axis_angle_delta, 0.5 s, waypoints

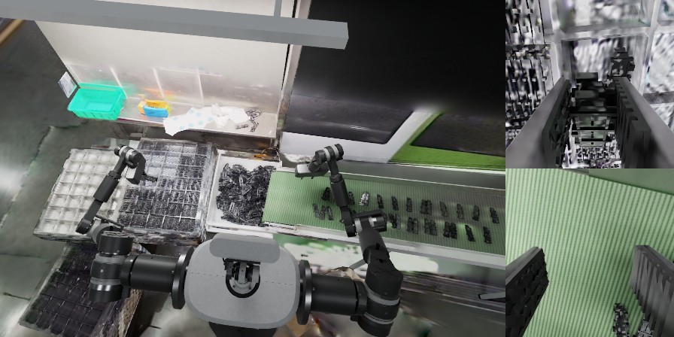R 574 -252 367, 20 0 -98, 17 -98 3, 46. L 513 604 278, 5 -2 -100, 100 2 5, 22. Camera -97 -20 1582, 49 3 -87, 11 -99 2

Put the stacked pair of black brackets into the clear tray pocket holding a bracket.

right position: -5.6 -11.5 -7.4; rotation: -0.33 -0.05 -0.94 22.3; gripper: 4.5
left position: 0.0 0.0 0.0; gripper: 0.0
